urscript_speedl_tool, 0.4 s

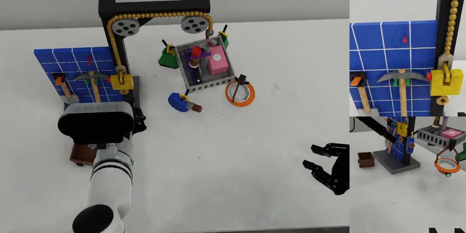R 249 666 207, -68 53 50, 54 -9 84, 26. L -97 666 302, -4 61 79, 100 0 5, 28. Camera 794, 0 92 40, 100 0 0

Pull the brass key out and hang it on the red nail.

speedl(in_tool([-0.002, 0.058, -0.039, -0.08, -0.11, 0.32]), a=5) # right
rq_move(148) # right
speedl(in_tool([-0.002, 0.001, -0.001, 0.00, -0.01, -0.01]), a=5) # left
rq_move(136) # left
